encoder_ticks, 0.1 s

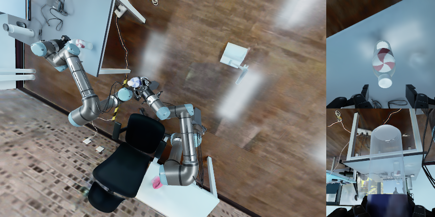R joints -227 -93 114 -173 -54 -18, 232 239 1134, 12 92 -38, -99 13 0, 63. L joints 148 -94 102 -122 -83 -15, 159 927 1039, 12 41 -91, -96 27 0, 65. Camera 493 -72 1954, -36 7 -93, 49 -83 -25
-537,995,3346,76,1438,1849,63,3727,976,3205,666,1102,1878,65

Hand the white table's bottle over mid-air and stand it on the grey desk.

-589,1116,3290,1,1415,1863,23,3727,976,3205,666,1102,1878,65
